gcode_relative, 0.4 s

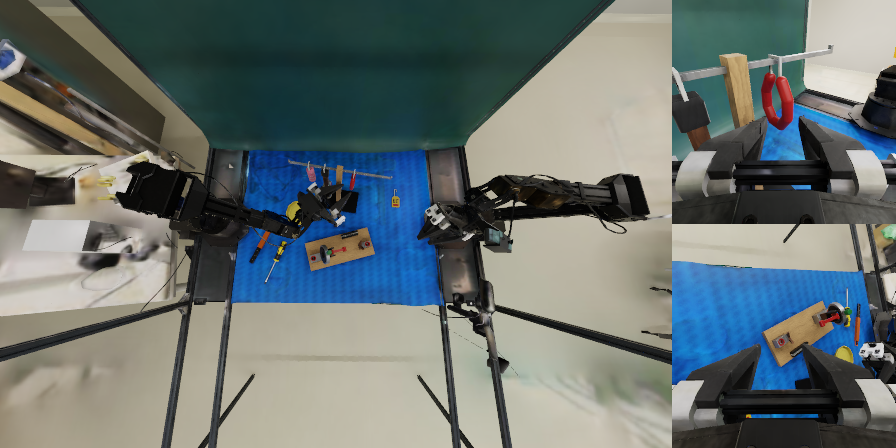R -92 -252 270, -48 54 -69, 20 83 52, 44. L 70 -20 226, 64 -77 2, -77 -64 0, 29. Camera -158 7 802, 20 0 -98, 1 -100 0

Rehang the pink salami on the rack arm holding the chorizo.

T1 G91 G1 X0.0 Y0.0 Z0.0 A0.0 B0.0 C0.0 S45.3
T2 G91 G1 X-6.7 Y8.6 Z0.3 A0.0 B0.0 C0.0 S30.0
